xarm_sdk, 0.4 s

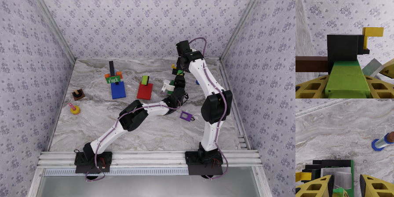R 480 -224 214, 55 -20 -81, -34 -94 0, 30. L 457 -195 153, 99 -14 4, -4 3 100, 31. Camera -169 -1 957, 50 0 -86, 0 -100 -1
right.set_servo_cartesian([480.4, -224.2, 213.6, 179.7, -35.6, -19.9])
right.set_gripper_position(271)
left.set_servo_cartesian([456.9, -195.2, 153.3, 87.7, 1.5, 81.8])
left.set_gripper_position(284)

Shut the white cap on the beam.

right.set_servo_cartesian([481.7, -211.0, 187.9, 178.3, -34.1, -19.0])
right.set_gripper_position(154)
left.set_servo_cartesian([457.0, -195.3, 153.6, 87.7, 1.6, 81.9])
left.set_gripper_position(182)
